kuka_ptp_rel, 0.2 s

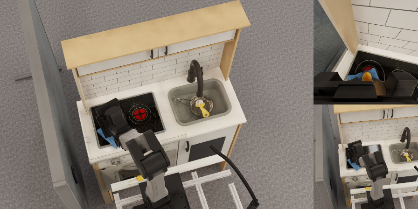R joints 14 97 38 19 -1 -1, 379 95 22, 75 19 -64, 26 -97 1, 52. Camera -424 135 1727, 44 -13 -89, -27 -96 0

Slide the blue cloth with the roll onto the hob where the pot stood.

PTP_REL {A1 6.38, A2 3.74, A3 5.67, A4 -3.50, A5 8.28, A6 8.31}
GRIP(51.8)
